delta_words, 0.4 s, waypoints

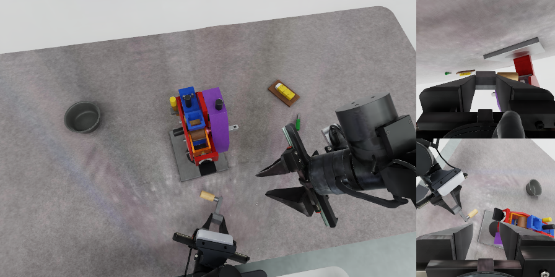R 99 446 105, -69 72 3, -44 -46 77, 35. L 20 678 72, 16 49 85, -94 -19 29, 25. Camera 748, 0 92 39, 100 0 0

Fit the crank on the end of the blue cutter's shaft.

R right 0 tipaway 0 open 1 L right 1 up 46 near 8 tipaway 3 cw 13 tipleft 25 close 25
